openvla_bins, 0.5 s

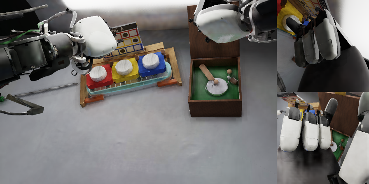R 195 -211 752, 38 -33 86, 77 -41 -49, 42, tips 38 108 70, 42 40 77, 22 76 5, 36 77 -8, 48 76 -26. L -113 -79 853, 23 60 77, 69 -66 31, 24, tips 37 -92 65, 37 -41 66, 23 -70 6, 37 -68 -8, 51 -65 -21. Camera 719, -22 -59 -77

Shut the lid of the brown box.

119 120 133 94 110 190 134 128 128 128 128 128 128 128 128 128 128 128 128 128 128 128 128 128 128 128 128 128 79 128 128 128 128 128 128 128 128 128 128 128 128 128 128 128
